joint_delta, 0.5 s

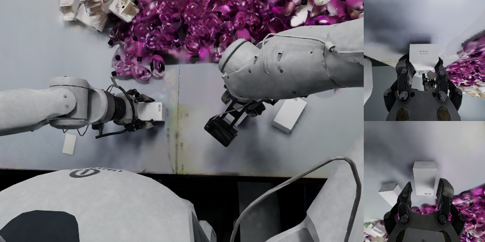R joints 19 -59 -58 -108 -65 -35 13, 285 -175 27, -12 9 -99, 64 77 -1, 66. L joints 24 -44 12 -111 -134 12 37, 269 68 32, 4 -43 -90, 100 2 4, 51. Camera 154 -194 854, 11 21 -97, 2 -98 -21

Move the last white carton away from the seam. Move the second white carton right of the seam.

R453517497673353479118501 L520482491526471472511515
